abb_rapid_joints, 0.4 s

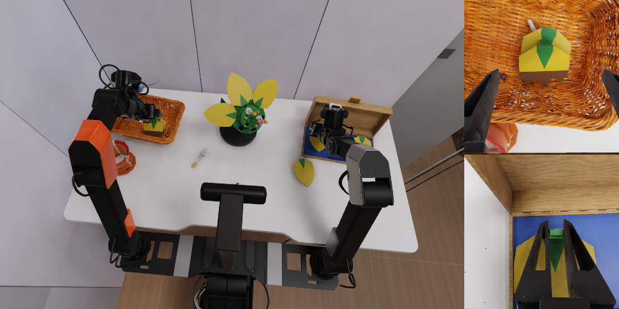R joints 5 110 -65 -5 -10 11, 474 -314 62, 73 -10 -67, -16 -99 -3, 13. L joints 0 109 -100 50 -2 -1, 418 329 134, 47 -3 -88, 2 -100 4, 92. Camera -106 -4 889, 46 2 -89, 8 -100 1
T_ROB_R: MoveAbsJ [5.4,110.5,-65.3,-4.7,-9.7,11.2], vmax, fine, tool0;
T_ROB_R: g_MoveTo 12.6;
T_ROB_L: MoveAbsJ [0.3,108.7,-100.4,50.0,-2.1,-1.4], vmax, fine, tool0;
T_ROB_L: g_MoveTo 92.1;

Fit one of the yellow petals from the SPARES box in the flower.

T_ROB_R: MoveAbsJ [19.4,95.3,-39.3,-23.3,-19.6,38.7], vmax, fine, tool0;
T_ROB_R: g_MoveTo 0.0;
T_ROB_L: MoveAbsJ [-8.3,97.1,-83.5,39.1,-14.1,-22.3], vmax, fine, tool0;
T_ROB_L: g_MoveTo 92.8;
